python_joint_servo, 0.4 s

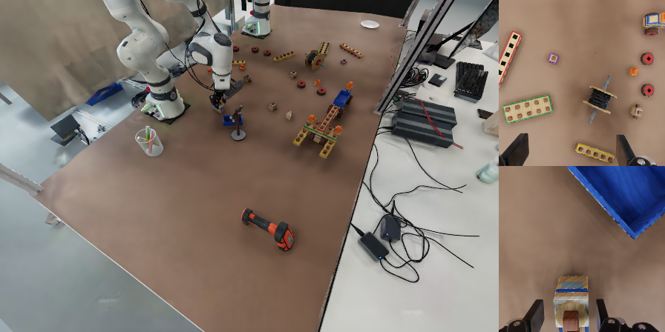R joints 10 -8 17 -170 20 151 18, 236 -393 47, -20 3 -98, -15 -99 0, 53. L joints -4 -3 -3 -99 -13 102 0, 565 405 460, 9 -25 -96, -8 -97 24, 82. Camera 821 -1087 765, -29 48 -83, 87 49 -2
right.servo_j([0.180, -0.147, 0.301, -2.965, 0.345, 2.632, 0.317])
right.gripper.move(0.053)
left.servo_j([-0.078, -0.056, -0.053, -1.724, -0.231, 1.782, -0.003])
left.gripper.move(0.082)

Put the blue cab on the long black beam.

right.servo_j([0.181, -0.146, 0.293, -2.962, 0.345, 2.622, 0.309])
right.gripper.move(0.000)
left.servo_j([-0.078, -0.056, -0.053, -1.725, -0.231, 1.782, -0.003])
